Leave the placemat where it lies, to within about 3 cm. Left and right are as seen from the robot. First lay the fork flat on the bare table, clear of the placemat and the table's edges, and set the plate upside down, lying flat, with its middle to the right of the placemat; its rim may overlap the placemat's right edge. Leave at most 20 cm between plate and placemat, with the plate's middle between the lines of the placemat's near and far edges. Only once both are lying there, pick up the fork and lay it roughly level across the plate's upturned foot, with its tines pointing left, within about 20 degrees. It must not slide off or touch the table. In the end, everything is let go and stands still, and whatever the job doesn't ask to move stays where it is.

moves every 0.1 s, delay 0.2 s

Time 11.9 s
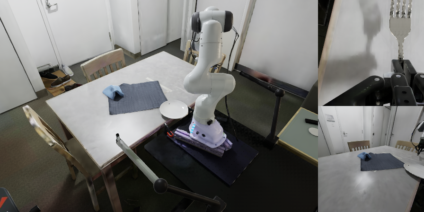C540 R582731599479593470417500556008e569592530

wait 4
R501508500
R501516500
R501525500
R501532502
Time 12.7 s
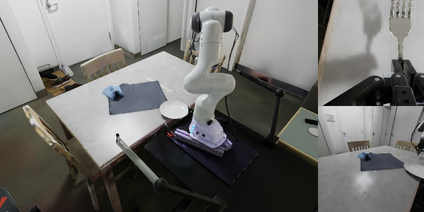C540 R582732598479593470417500556008e570593531

R501529504
R501524506
R501515507
R501508507503500500492
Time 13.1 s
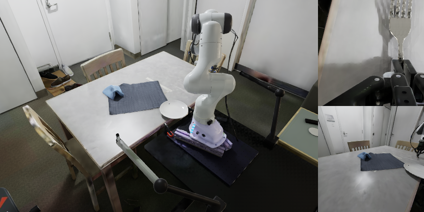C540 R582739597479592467417501556008e570596534

R501504507503500500517
R500503506503500500517
R500503505503500500516
R500503504503500500509
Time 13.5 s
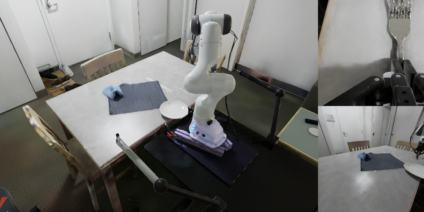C540 R582741597480592467417502556012e570598535

R500503504
R499503502
R499502500
hold
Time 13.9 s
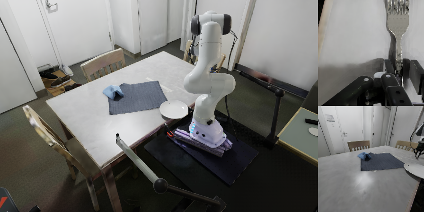C540 R582741599480593469417501556025e570598535

R499502499
R500502498
R500501498
R500494498
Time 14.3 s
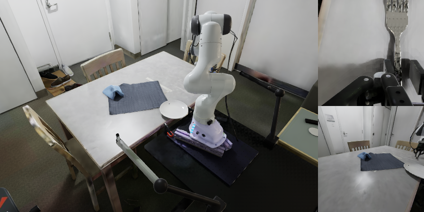C540 R582741599480593470417500556025e570598535

R500486498
R500474498
R500462498
R500451496
R500444493
